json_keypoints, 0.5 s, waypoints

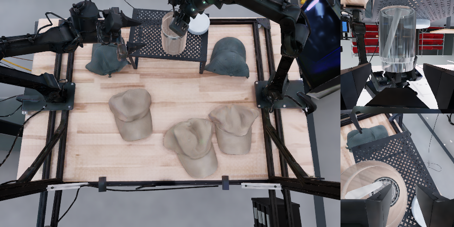R 214 -54 263, 30 43 -85, 89 -46 8, 33. L 150 79 252, 19 -94 -28, 98 20 0, 80. Camera -295 -22 927, 23 0 -97, -1 -100 0
{"right": {"points": [178.1, -106.3, 364.7, 190.0, -42.2, 260.5, 237.1, -66.4, 264.5]}, "left": {"points": [127.7, 192.1, 285.8, 199.2, 89.2, 251.6, 101.4, 69.4, 252.0]}}

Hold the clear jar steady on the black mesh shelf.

{"right": {"points": [176.5, -111.2, 401.9, 190.6, -42.2, 301.1, 238.0, -66.8, 305.2]}, "left": {"points": [127.7, 192.1, 285.7, 199.2, 89.2, 251.3, 101.4, 69.5, 251.8]}}
